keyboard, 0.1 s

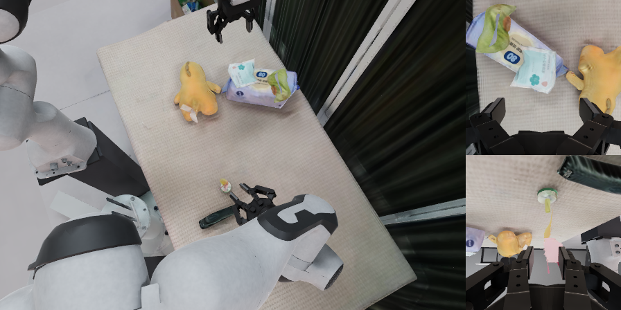R 20 848 157, -59 50 64, -74 -2 -67, 30. L 4 736 602, 7 98 -16, -91 0 -42, 85. Camera 968, 0 95 30, 100 0 0

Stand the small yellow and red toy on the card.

L> x1
